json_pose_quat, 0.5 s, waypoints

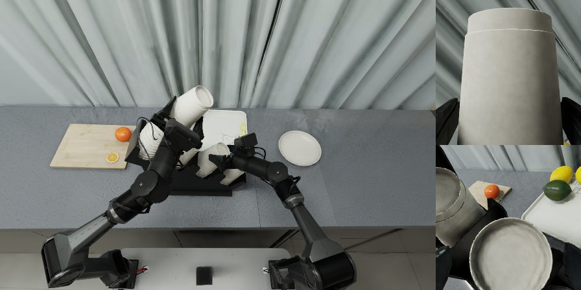R 334 -53 223, 55 76 -35, 64 -65 -40, 91. L 329 47 433, 96 -26 11, -13 -73 -67, 81. Camera -82 -27 883, 56 -2 -83, 1 -100 3
{"right": {"position": [0.334, -0.053, 0.223], "rotation": [0.364, -0.798, -0.202, -0.436], "gripper": 0.091}, "left": {"position": [0.329, 0.047, 0.433], "rotation": [0.174, -0.587, 0.320, -0.723], "gripper": 0.081}}

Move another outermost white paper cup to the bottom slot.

{"right": {"position": [0.329, -0.085, 0.260], "rotation": [0.364, -0.800, -0.201, -0.431], "gripper": 0.092}, "left": {"position": [0.329, 0.043, 0.437], "rotation": [0.172, -0.588, 0.321, -0.722], "gripper": 0.074}}
